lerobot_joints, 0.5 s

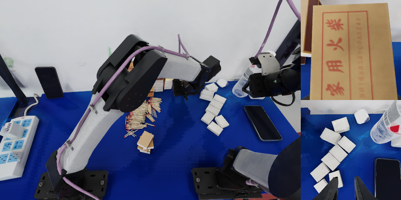R joints -36 64 50 -50 -22 -36, 244 -331 170, 54 6 -84, 9 -100 -1, 20. L joints -54 137 104 -40 -30 -54, 369 -142 29, 55 8 -83, 9 -100 -3, 35. Camera -86 7 546, 61 -2 -79, -3 -100 1
{"right_j1.pos": -36.3, "right_j2.pos": 64.5, "right_j3.pos": 50.3, "right_j4.pos": -50.3, "right_j5.pos": -21.5, "right_j6.pos": -36.1, "right_grip.pos": 22, "left_j1.pos": -54.4, "left_j2.pos": 136.8, "left_j3.pos": 104.0, "left_j4.pos": -39.7, "left_j5.pos": -29.6, "left_j6.pos": -54.0, "left_grip.pos": 39}

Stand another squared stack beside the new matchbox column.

{"right_j1.pos": -36.3, "right_j2.pos": 64.5, "right_j3.pos": 50.3, "right_j4.pos": -50.3, "right_j5.pos": -21.5, "right_j6.pos": -36.1, "right_grip.pos": 22, "left_j1.pos": -52.6, "left_j2.pos": 135.5, "left_j3.pos": 100.5, "left_j4.pos": -34.8, "left_j5.pos": -27.0, "left_j6.pos": -51.3, "left_grip.pos": 33}
